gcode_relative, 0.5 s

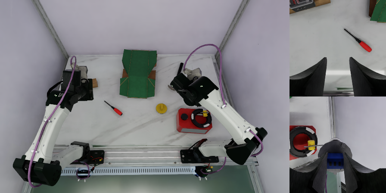R 203 -310 293, 55 -60 -59, -7 -73 68, 30. L 267 277 238, 70 0 -71, 0 -100 0, 44. Camera -184 -6 960, 51 -1 -86, -1 -100 0

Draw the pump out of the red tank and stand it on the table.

T1 G91 G1 X19.2 Y84.6 Z10.5 A10.2 B10.4 C24.4 S0.0
T2 G91 G1 X0.0 Y0.0 Z0.0 A0.0 B0.0 C0.0 S43.4
